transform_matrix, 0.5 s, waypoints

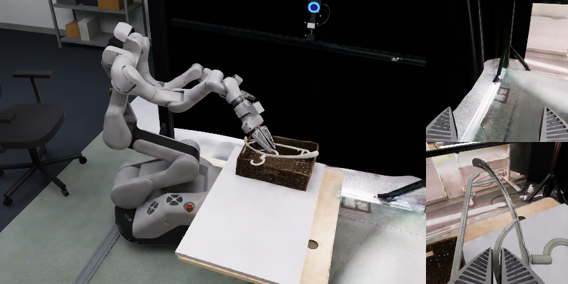R 539 -423 260, 58 -53 -62, -70 -71 -5, 10. L 520 224 127, 86 0 -52, 0 -100 0, 118. Base. Camera 303 -1860 1272, -1 83 -56, 100 1 0
right matrix: 0.418 -0.699 0.581 0.539 -0.463 -0.714 -0.526 -0.423 0.782 -0.049 -0.622 0.260; gripper: 0.010
left matrix: 0.518 0.001 0.855 0.520 0.003 -1.000 -0.001 0.224 0.855 0.003 -0.518 0.127; gripper: 0.118
base: 0.000 0.000 0.000

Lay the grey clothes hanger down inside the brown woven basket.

right matrix: 0.510 -0.409 0.756 0.643 -0.292 -0.910 -0.296 -0.276 0.809 -0.069 -0.584 0.259; gripper: 0.000
left matrix: 0.519 0.001 0.855 0.520 0.003 -1.000 -0.001 0.224 0.855 0.003 -0.519 0.127
